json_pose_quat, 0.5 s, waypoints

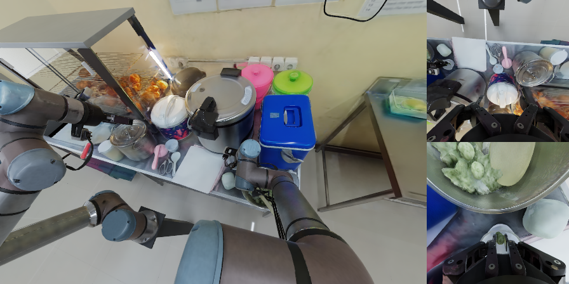R 454 -92 48, 17 21 -96, -75 66 2, 21. L 372 378 432, 50 2 -87, -3 100 0, 88. Camera 122 -164 847, 47 27 -84, 29 -95 -14
{"right": {"position": [0.454, -0.092, 0.048], "rotation": [0.122, -0.406, 0.904, 0.064], "gripper": 0.021}, "left": {"position": [0.372, 0.378, 0.432], "rotation": [0.259, -0.014, 0.966, 0.005], "gripper": 0.088}}

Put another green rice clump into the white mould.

{"right": {"position": [0.455, -0.092, 0.044], "rotation": [0.122, -0.405, 0.904, 0.064], "gripper": 0.028}}
